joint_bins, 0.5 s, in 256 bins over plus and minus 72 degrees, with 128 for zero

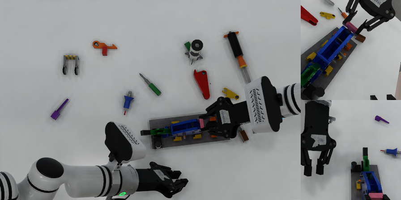R joints 35 95 -119 -56 101 66 266, 315 -75 86, -4 69 -73, 100 7 1, 21. L joints -42 -86 -4 -86 9 -12 85, 195 -5 62, 0 -74 -67, -70 -48 53, 20. Camera 168 60 929, 24 -1 -97, -6 -100 0

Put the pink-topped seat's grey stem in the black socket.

128 128 128 128 128 128 128 147 130 134 128 124 129 130 129 120
